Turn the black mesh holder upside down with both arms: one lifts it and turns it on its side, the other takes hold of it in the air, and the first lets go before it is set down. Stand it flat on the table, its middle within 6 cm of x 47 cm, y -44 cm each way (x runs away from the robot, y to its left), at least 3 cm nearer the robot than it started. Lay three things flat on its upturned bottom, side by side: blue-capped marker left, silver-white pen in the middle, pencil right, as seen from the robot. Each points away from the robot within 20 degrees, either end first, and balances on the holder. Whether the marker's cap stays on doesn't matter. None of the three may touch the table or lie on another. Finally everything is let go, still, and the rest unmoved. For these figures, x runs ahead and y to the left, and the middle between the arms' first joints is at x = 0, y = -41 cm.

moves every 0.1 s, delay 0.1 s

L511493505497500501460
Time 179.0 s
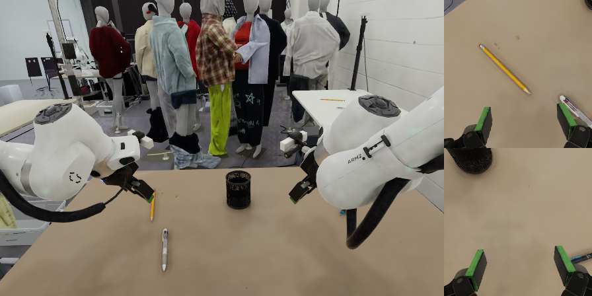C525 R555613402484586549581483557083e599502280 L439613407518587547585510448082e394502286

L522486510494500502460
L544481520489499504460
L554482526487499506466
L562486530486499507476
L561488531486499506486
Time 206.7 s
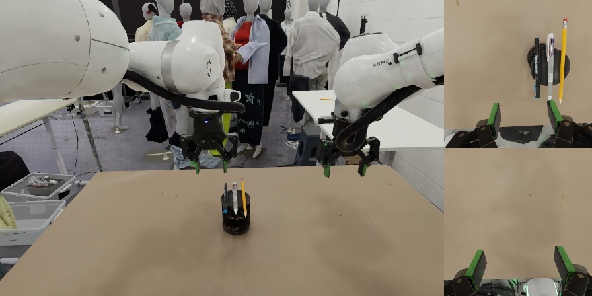C525 R580599399501600499600499498083e615503289 L490590397500600500600500497070e437515290

L501501499501500500512
hold
L498500499
hold
hold
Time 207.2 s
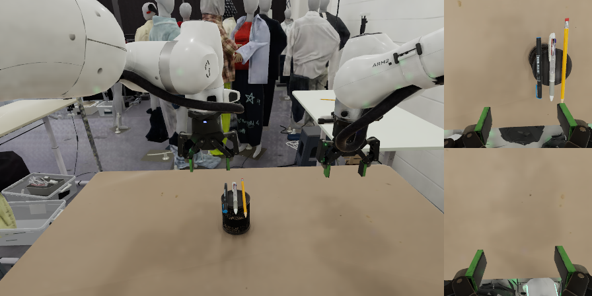C525 R580599399501600499600499498083e615503289 L490590396500600501600500497082e437514289

hold
hold
hold
hold
hold
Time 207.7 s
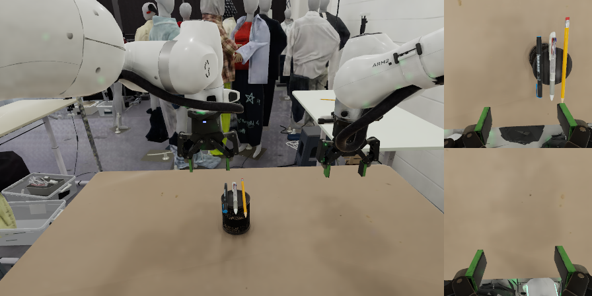C525 R580599399501600499600499498083e615503289 L490591396500600500600500497082e437514289

hold
hold
hold
hold
hold
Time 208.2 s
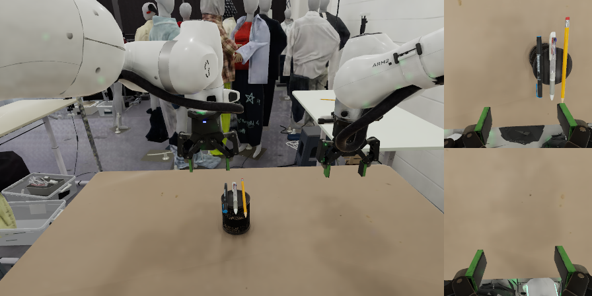C525 R580599399501600499600499498083e615503289 L490590396500600500600500497082e437514289

hold
hold
hold
hold
hold
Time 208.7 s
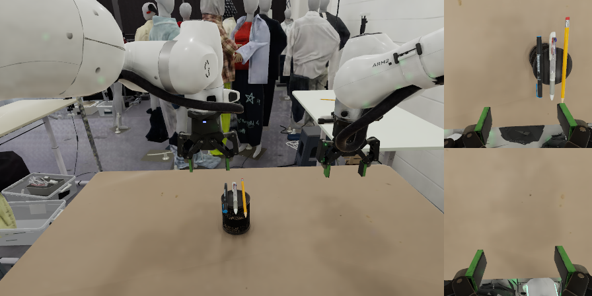C525 R580599399501600499600499498083e615503289 L490590396500600500600500497082e436514289

done
